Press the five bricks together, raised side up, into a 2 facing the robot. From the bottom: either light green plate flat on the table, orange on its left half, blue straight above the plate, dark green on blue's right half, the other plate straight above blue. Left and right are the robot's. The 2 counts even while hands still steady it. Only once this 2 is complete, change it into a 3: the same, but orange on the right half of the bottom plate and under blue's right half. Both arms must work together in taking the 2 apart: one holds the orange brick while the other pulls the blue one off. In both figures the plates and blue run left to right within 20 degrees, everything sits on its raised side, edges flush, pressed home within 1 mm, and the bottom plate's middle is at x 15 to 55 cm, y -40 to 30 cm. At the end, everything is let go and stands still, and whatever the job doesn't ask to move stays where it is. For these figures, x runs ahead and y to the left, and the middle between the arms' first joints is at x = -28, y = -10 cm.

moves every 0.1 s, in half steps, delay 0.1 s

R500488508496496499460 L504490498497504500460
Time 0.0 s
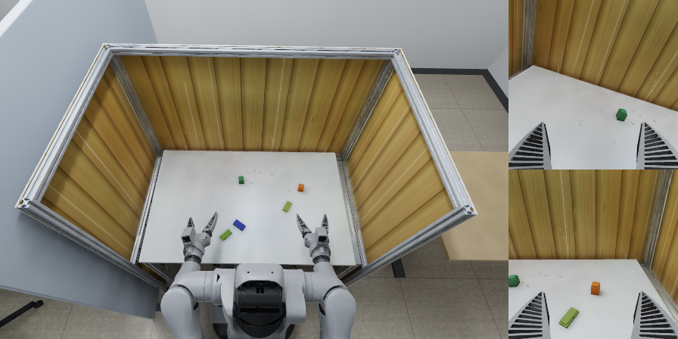C557 R568796380502535594600501498119e546756219 L442799382505538592595469507119e450755219

R499476516492490500460 L508480500494510503460
R497488533486480501460 L520496499489520506460e431536518
R496508545479474499484 L527518500483528506483e408554537
R495514558479472497492 L534532502483534509491
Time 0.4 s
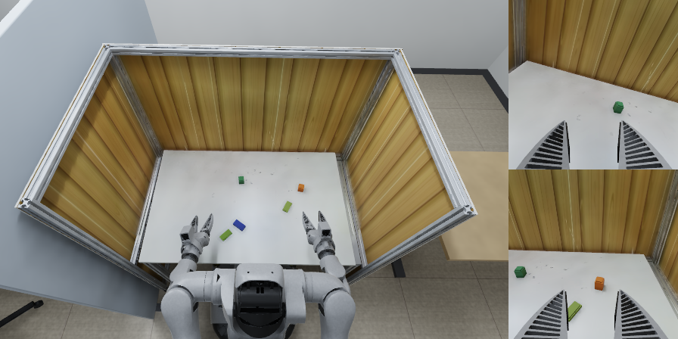C557 R568796383493545589600501507062e553769230 L443800380512545588596472501062e443759222

R495514564480470495500e649622709 L534532504485534510500
R501516564479468494500e695544670 L533538503482532511500
R505518559478470491500 L531538502483532512500
R514528559474468487500e733422631 L530538503485532513500e394530587
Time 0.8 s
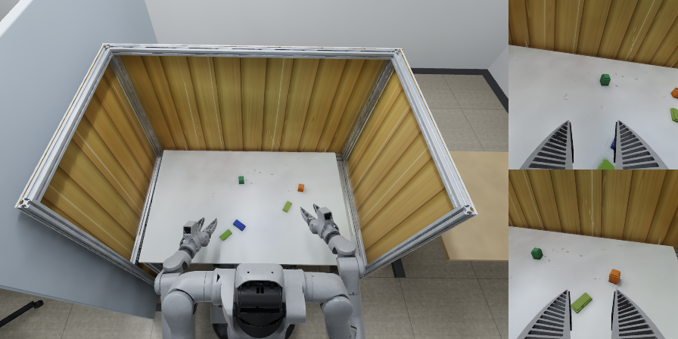C557 R566801392477557579596503526058e580788262 L449808379527558577596478483057e425770235

R521532563470464483500e712398645 L527540500484532515500e384508589
R530528571472464480500e677380648 L518542501484530518500
R528524570477466478500e635370634 L516542501485530519500
R524518563481470479500 L513546501487530520500
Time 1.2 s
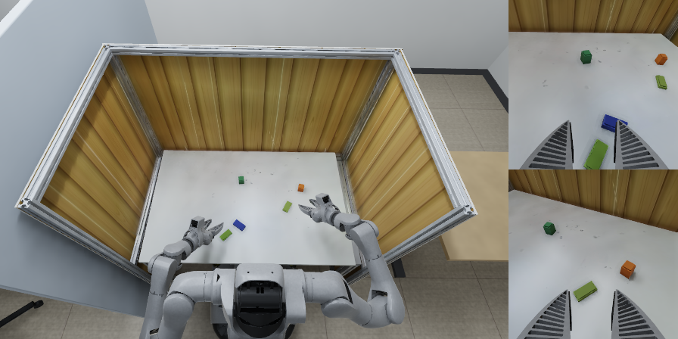C557 R566810403465574557587503550058e614770287 L456817379538570561591483463057e401770255

R516516559482472481500 L517546499487530520500
R521508566485472481500e543386616 L515544498487528520500e415440612
R528496578489474479500e510426624 L513542501488528522500e429438617
R527490588491472478500e484462629 L512540505490528523500
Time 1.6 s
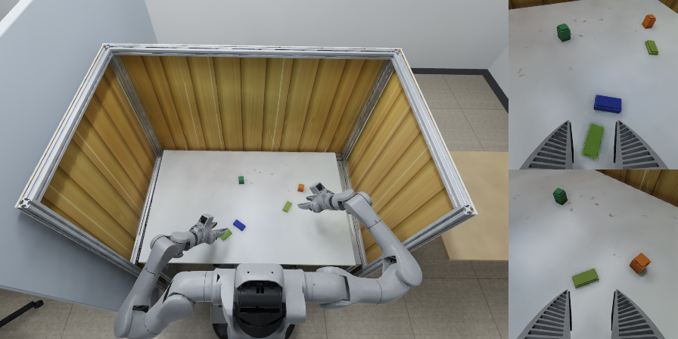C557 R566819407463585538576504565058e624753305 L461826377540579546584488448057e386762272

R518490590489468479500e466476637 L513536509492528523500
R508492592488466478500e454474640 L510534512495528523500e475450621
R504490593489466476500e447466636 L509534514495526523500e485446622
R498486593492464476500e441460625 L504530520498520520500
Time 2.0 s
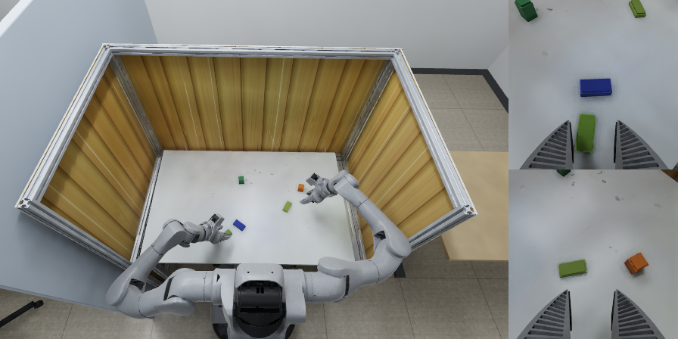C557 R570826417470593521563503578058e619750326 L467837374536588530573494432057e380754295

R492484591495466479500 L500524530502514515500
R492496580494470480500 L498510523503508508500e499476548
R493506567494472480500 L495496520e491462527
R490500543497482489500 L493494513
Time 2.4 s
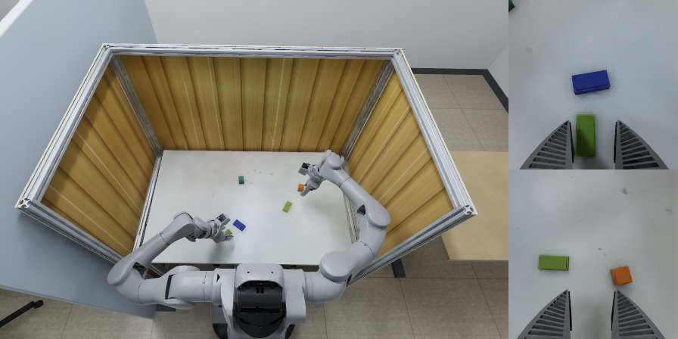C557 R571829432484598507542501591058e605744347 L468842376531591527567499425057e380749308

R490502534498484490500e463468542 L497498506
R500514533497482486500e458466543 Le494466516
R496498545499482486500 Le491456519
R493496531500488492500 L492494512
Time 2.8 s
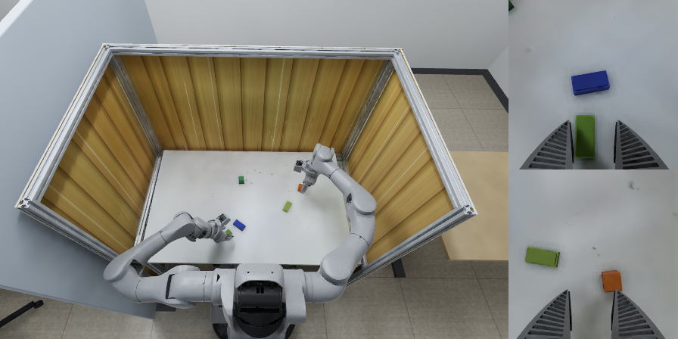C557 R571832437492600502532500595058e597740355 L467841377531591527567500426057e379745310

R496506519500492494500
R501510514500492494500e479484516 L501502496
R500510511500494494500e481480515 L501502496e496472513
R498496520501494496500 Le496468513
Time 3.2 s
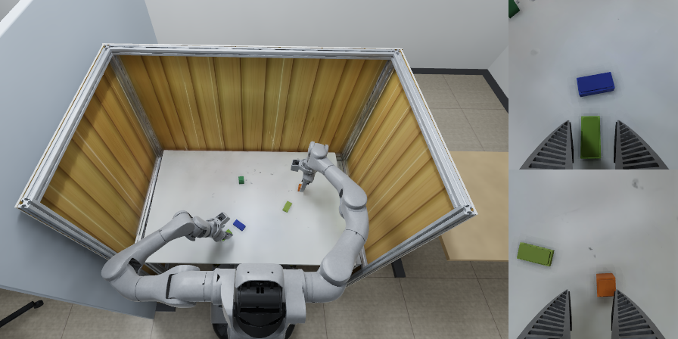C557 R571834439496600501527500596058e591738359 L468842376531591526567499425057e378742311

R498500514500494497500 L495494509
R497506509500496497500
R502508507498496496500 L503502497
R502510504e485486510 L501502496
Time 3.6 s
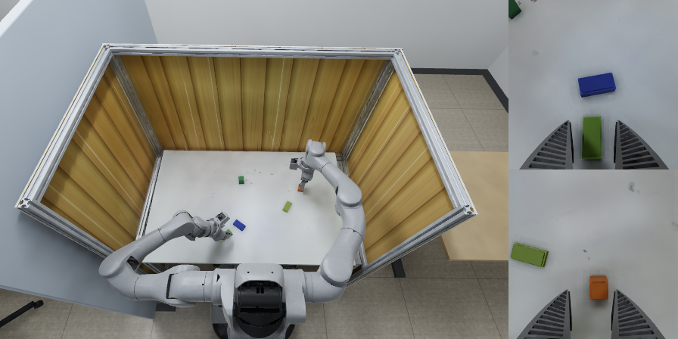C557 R570835442498600501524500597058e588737361 L467841377530591527567500426057e378739312

R501506501e495486506
R499488513
R499494507
R502498504
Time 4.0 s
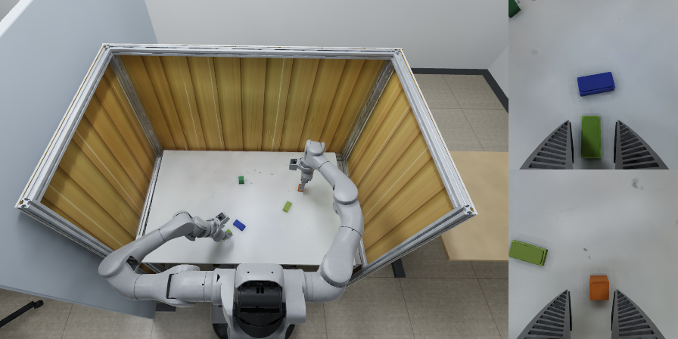C557 R570836441498600500524501597058e587736362 L467841377530591528567500426057e377738312

R500498503
hold
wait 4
L503512506
L505522513499498499500
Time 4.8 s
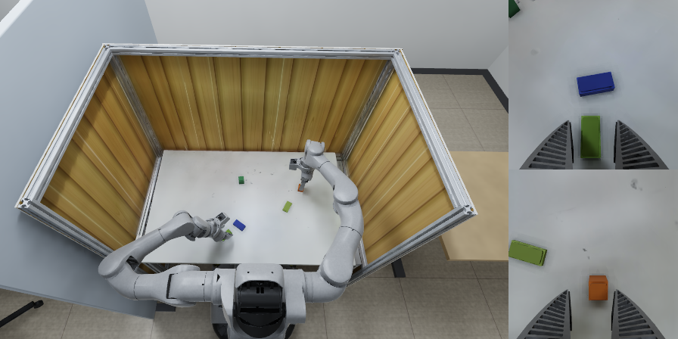C557 R570836442498600500523500597058e587736362 L468842377531591527567500425057e378739313

L502518515
L499516510
L497518506
L497518503e502498510
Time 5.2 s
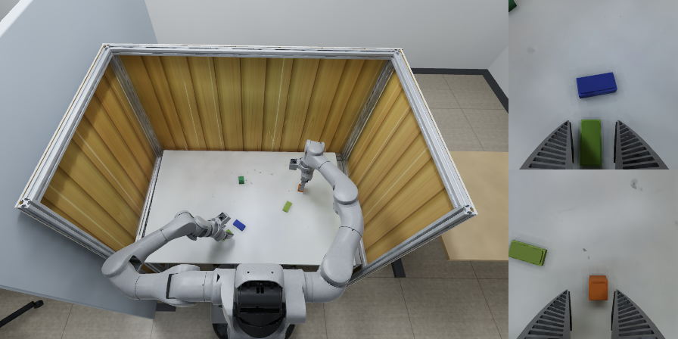C557 R570836442498600500523500597058e587736362 L468846378531591527567499426057e379742314

L499510504e502494510
L495504512
L495508509
L496512504
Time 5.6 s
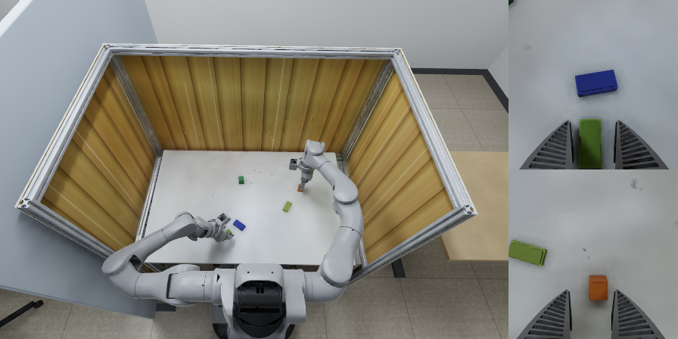C557 R570836442498600500523500597058e587736362 L468847378531591527567499426057e379741314

L497508503
L499508501
L499510501
L499508501
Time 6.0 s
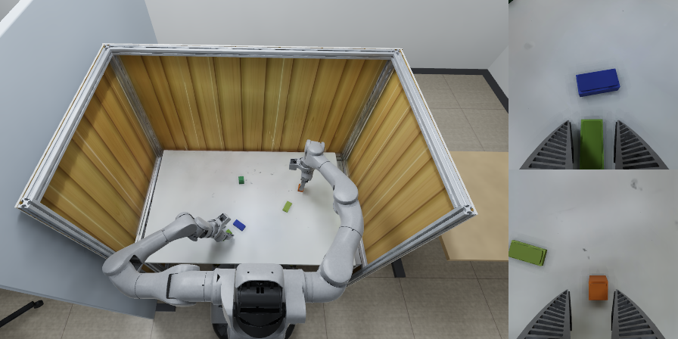C557 R570836442498600500523500597058e587736362 L468849379531591527567499426057e379742314

L499504501
L499504501
L497504503
L496502502
hold
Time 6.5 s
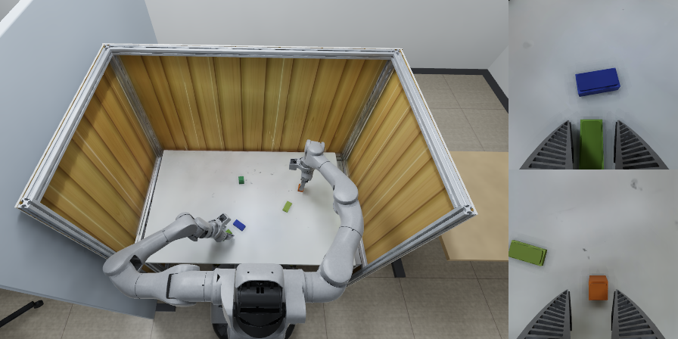C557 R570836442498600500523500597058e587736362 L468849379531591527567499426057e379742314

hold
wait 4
L500500500500500500460
L500500500500500500460
L500500500500500500461
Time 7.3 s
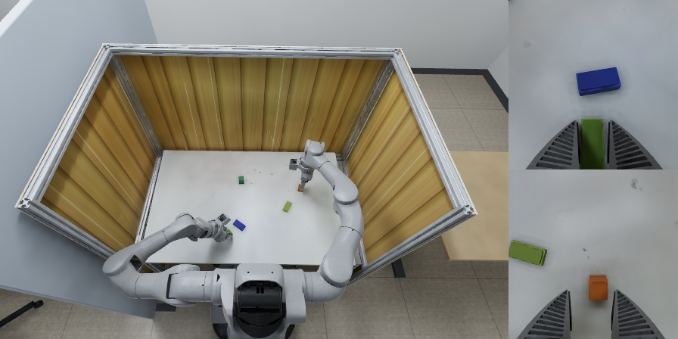C557 R570836442498600500523500597058e587736362 L468849379531591527567499426014e379743314

L500502500499500501485
hold
hold
hold
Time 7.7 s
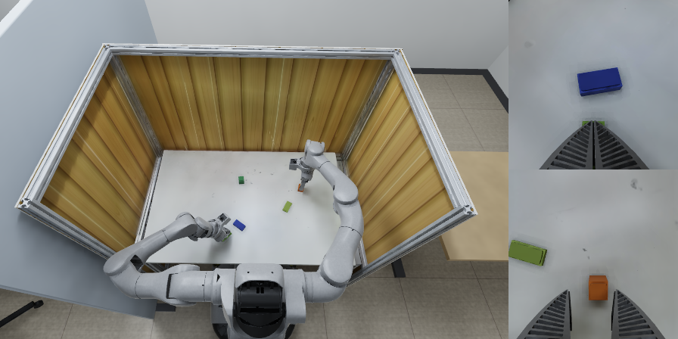C557 R570836442498600500523500597058e587736362 L468850379530591527568499426000e379743315

hold
L501496499
L500492500
L500468506500498500500
L502444510
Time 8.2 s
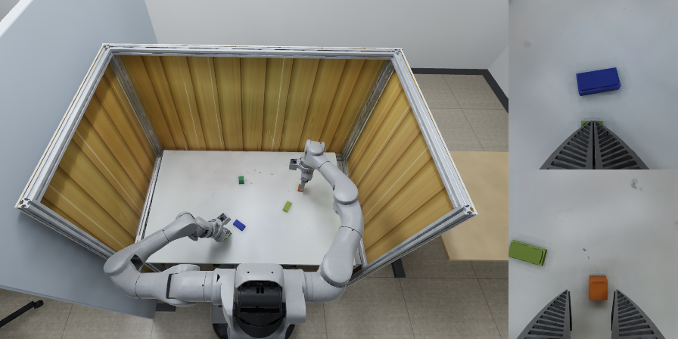C557 R570836442498600500523500597058e587736362 L468847379531592526568498427000e380743316

L504452539503488500500
L511468565504480501500
L517476570503478500500e523518554
L521478574501478499500e525504561
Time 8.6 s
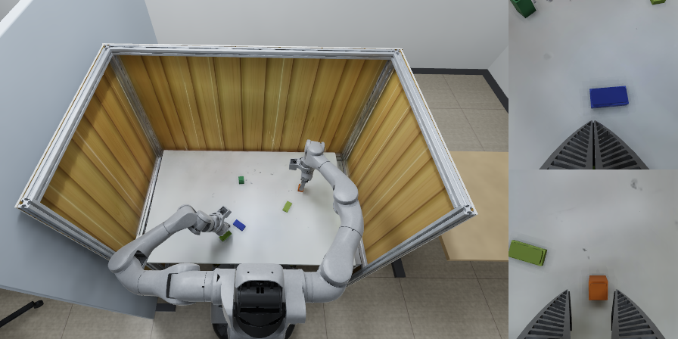C557 R570836442498600500523500597058e587736362 L470842385527592528576498435000e382746321

L515476596506474500500
L518480596506474500500
L519486559503484497500e519494542
L518488557503484497500e519486545
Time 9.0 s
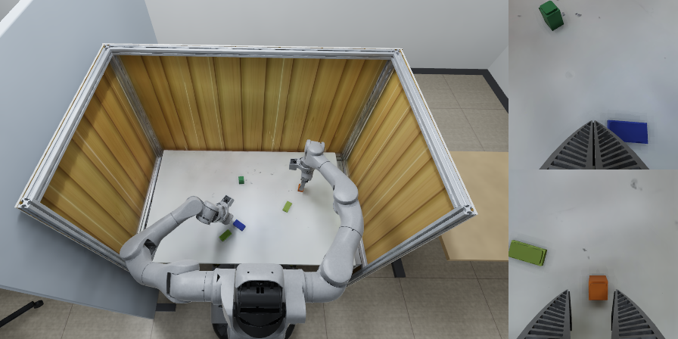C557 R570836442498600500523500597058e587736362 L472840398522592533584499446000e387748330

L511484576503478500500
L517482587503474500500
L519486556501484499500
L510472575507482498500
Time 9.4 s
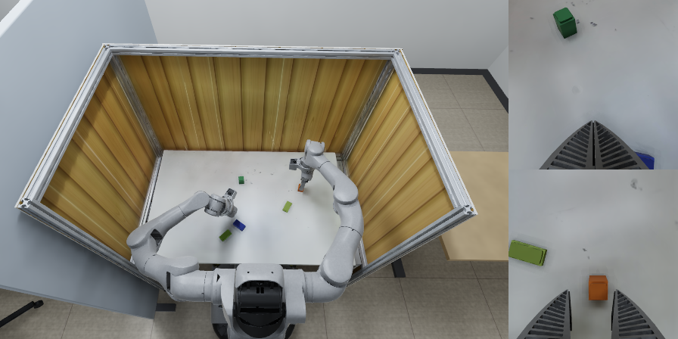C557 R570836442498600500523500597058e587736362 L475839411517592535591499459000e393744342

L513484575504478498500
L516476591506474500500
L511472573506482500500e530440553
L514462582508482500500
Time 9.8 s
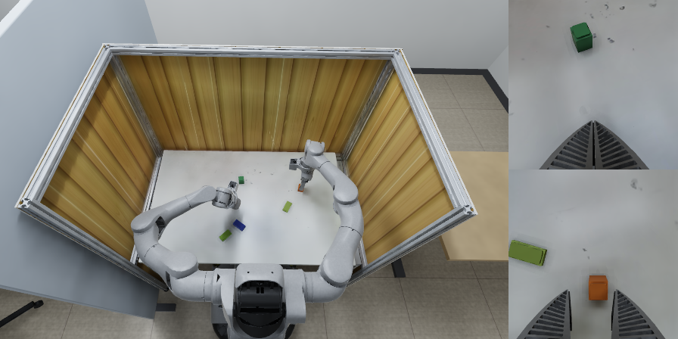C557 R570836442498600500523500597058e587736362 L477840420512592537596499471000e398736351

L518478577504478498500
L522476588504476498500
L515480563504484498500
L515482557504486498500
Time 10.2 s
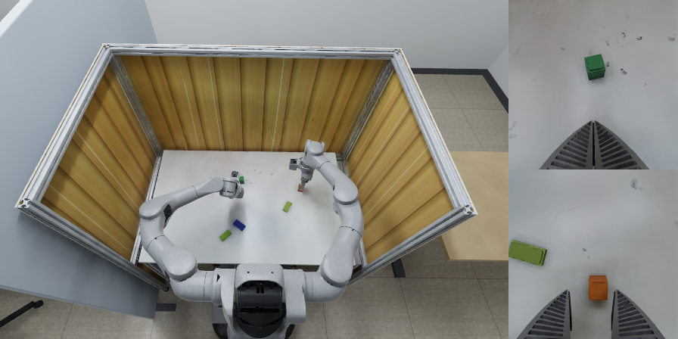C557 R570836442498600500523500597058e587736362 L479837434506591540599499486000e408728361

L513492553500482500500e551470533
L515490555501482501500e555468535
L518480555506486500500
L516486539504490498500
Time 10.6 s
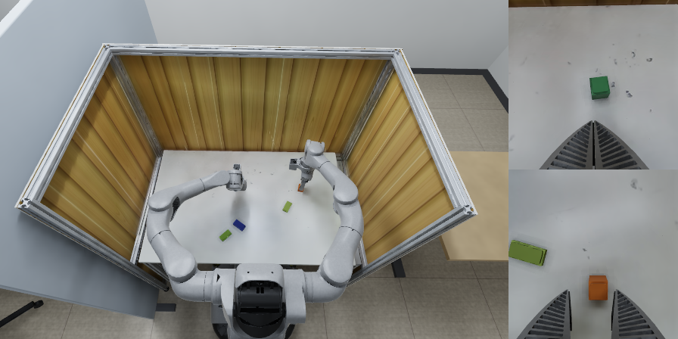C557 R570836442498600500523500597058e587736362 L481836444501591541600499498000e416724366

L509498525500492500500
L508502521e535472516
L506502520500496500500e533468514
L510486528504494498500
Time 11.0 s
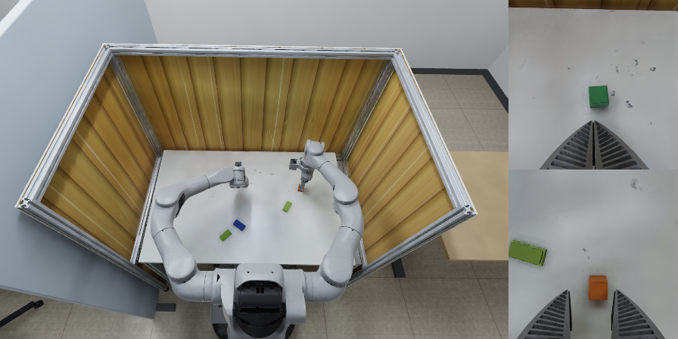C557 R570836442498600500523500597058e587736362 L482838446500592539600500502000e421722368

L508490521504496498500
L505500513500496500500e523478508
L503502511e529472510
L508488524504496498500
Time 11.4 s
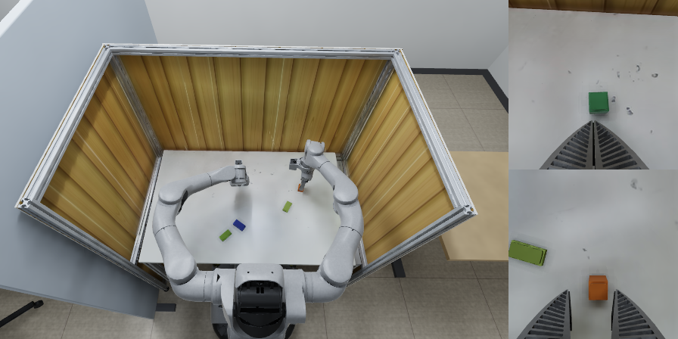C557 R570836442498600500523500597058e587736362 L482838449498592540600500505000e425718370

L508490515
L504498504e516484504
Le513484504
L506488511
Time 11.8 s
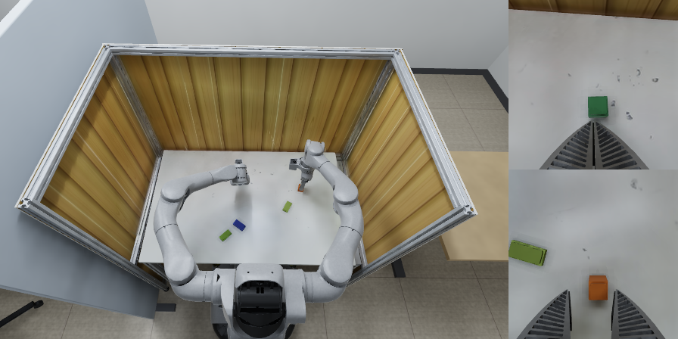C557 R570836442498600500523500597058e587736362 L482838450498591540600499507000e428716370

L506494505
L503498503
hold
hold
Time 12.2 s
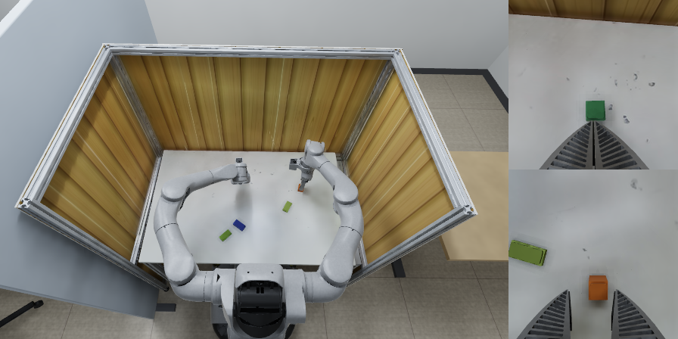C557 R570836442498600500523500597058e587736362 L483837451499591541600499507000e428715371

hold
hold
L501488490500500500540
L502476480500500500540
L501480479500500500540
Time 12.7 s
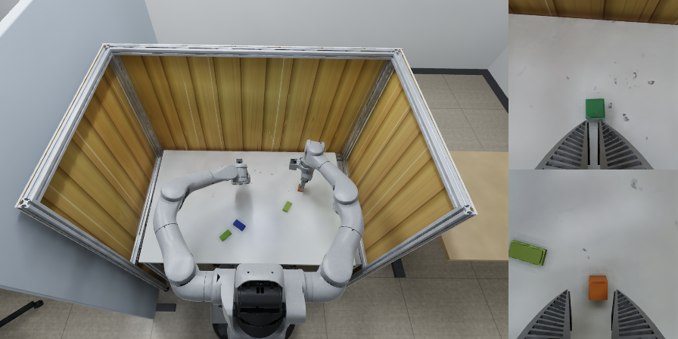C557 R570836442498600500523500597058e587736362 L483836450499591541600499506023e428714370

L499488486500500500540e507466501
L500494489500500500530e516462501
L507480501503500500513
L507486495
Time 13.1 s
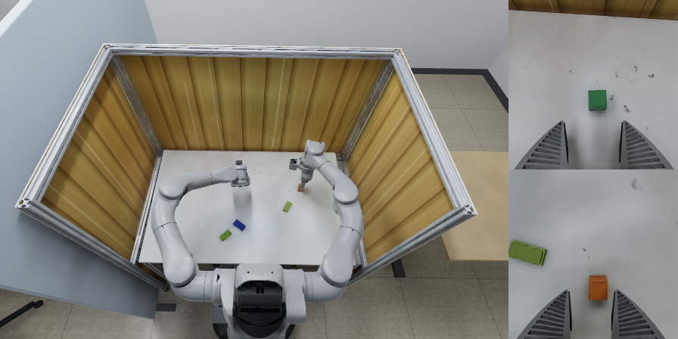C557 R570836442498600500523500597058e587736362 L483834447498591541600499506073e428709370

L501496487
L498498490e514470499
L498498496e516470501
L507482510
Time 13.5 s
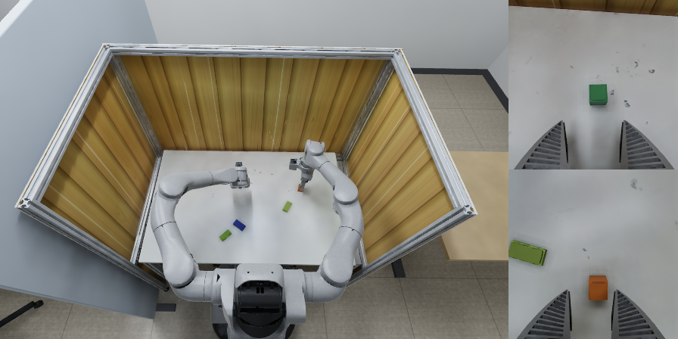C557 R570836442498600500523500597058e587736362 L483835444498592540600500507073e429707370

L506492503
hold
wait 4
L498484487500504500500
L495468476500510500500
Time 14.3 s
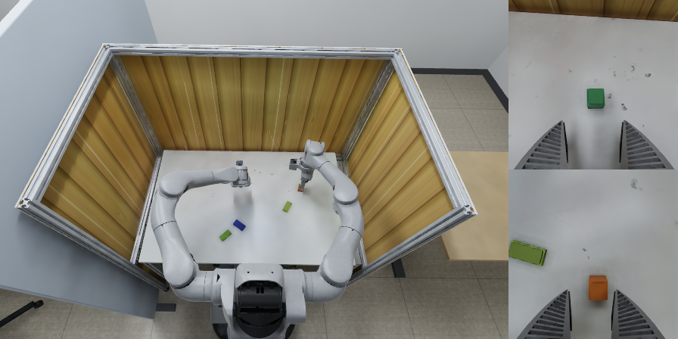C557 R570836442498600500523500597058e587736362 L484833444499591541600499505073e428704370

L483480457500518500500
L477502440501524501500e457466479
L478510439500522500500e465470481
L485500448503522500485
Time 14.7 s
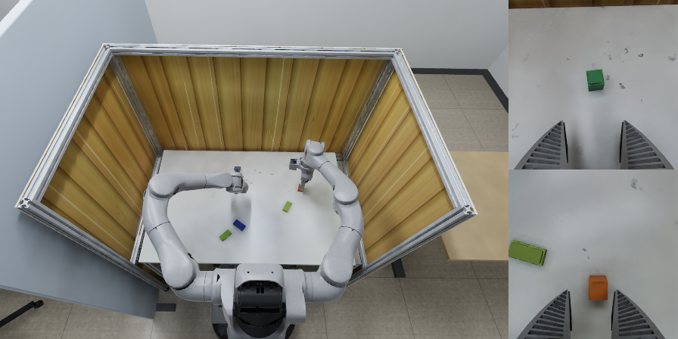C557 R570836442498600500523500597058e587736362 L481832432505592540600499491073e420699366

L482504443503524500485
L482512437500524500492
L481512436499524501500
L480512433499526501500
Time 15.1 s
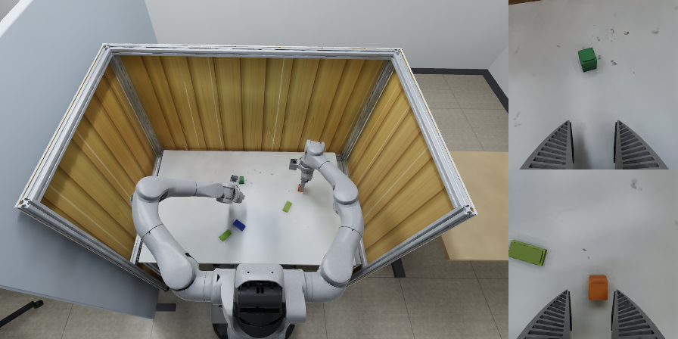C557 R570836442498600500523500597058e587736362 L478834420511591540596500474057e412697362

L482512434500524500500
L481512436500524500500
L482514431499524499500
L481512436500524500500
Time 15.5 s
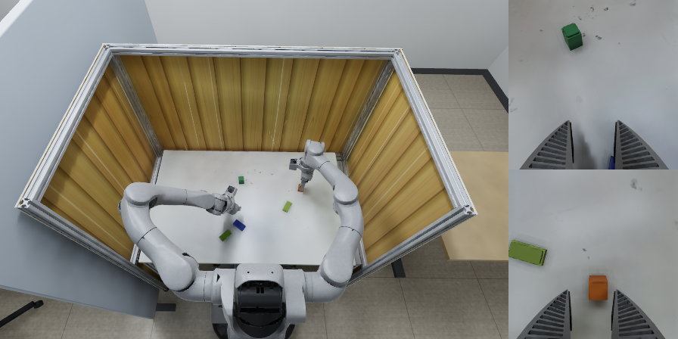C557 R570836442498600500523500597058e587736362 L475837407518591537590499457057e404697357

L481512436500524500500
L480512433500524500500e450516459
L482512437500524500500e450520459
L481516436499522501500
